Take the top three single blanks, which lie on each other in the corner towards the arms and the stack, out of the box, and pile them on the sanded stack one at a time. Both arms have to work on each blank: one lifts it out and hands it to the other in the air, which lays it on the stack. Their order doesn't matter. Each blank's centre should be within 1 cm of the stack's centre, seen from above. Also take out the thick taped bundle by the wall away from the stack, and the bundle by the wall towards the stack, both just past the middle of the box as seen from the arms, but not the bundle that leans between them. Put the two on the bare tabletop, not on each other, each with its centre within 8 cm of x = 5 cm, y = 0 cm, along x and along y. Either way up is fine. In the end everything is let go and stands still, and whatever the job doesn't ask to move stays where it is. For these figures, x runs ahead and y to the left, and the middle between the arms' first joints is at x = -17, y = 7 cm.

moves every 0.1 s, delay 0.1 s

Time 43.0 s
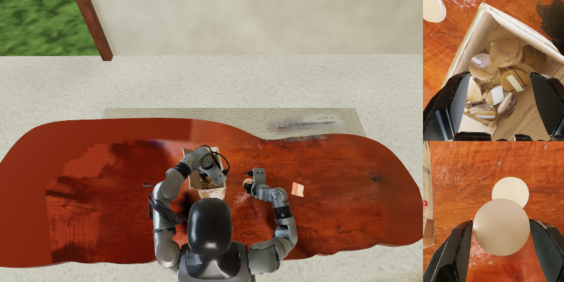C556 R535762366488581557598518494049e559729304 L491736362518598496420513441056e458687329

R502501501499501495500 L497501503502500503500
R502502501499501495500 L496501503503500503500
R503502501499501494500 L495501503503500504500
R502502501499500493500 L495501503503501504500
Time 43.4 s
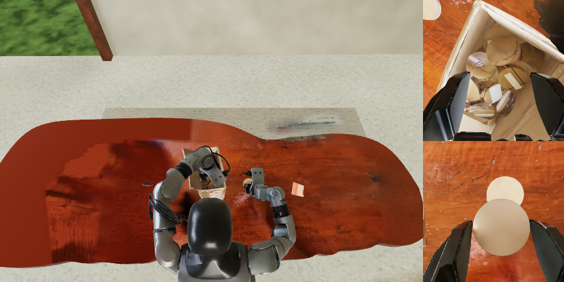C556 R536763366494582556599512494049e558729305 L491737362515599497419511442056e458687329

R503502501499501493500 L495502503503501504500
R503503501499501493500 L495502503503501504500
R503503501499501493500 L495502503503501504500
R503502502499501493500 L495501503503501504500
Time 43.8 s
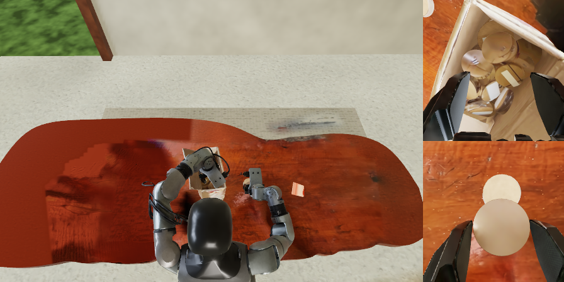C556 R536764366501583555600504493049e557729306 L489738362511599499418509443056e458686328

R502501502499501495500 L497500503502500503500
R502500501 L498500503
L498499503
L497499503
